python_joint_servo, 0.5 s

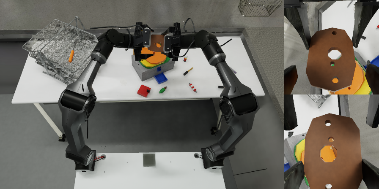R joints 16 101 -100 33 50 -98, 449 -75 311, 55 58 -61, 76 -3 65, 76. L joints -21 109 -109 -45 52 104, 437 -13 323, 41 -75 -51, -75 4 -66, 97. Camera -141 47 895, 49 -2 -87, -3 -100 1
right.servo_j([0.285, 1.759, -1.753, 0.581, 0.876, -1.702])
right.gripper.move(0.076)
left.servo_j([-0.369, 1.908, -1.901, -0.792, 0.906, 1.817])
left.gripper.move(0.097)

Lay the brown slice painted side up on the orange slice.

right.gripper.move(0.065)
left.servo_j([-0.395, 1.946, -1.932, -0.774, 0.874, 1.795])
left.gripper.move(0.099)
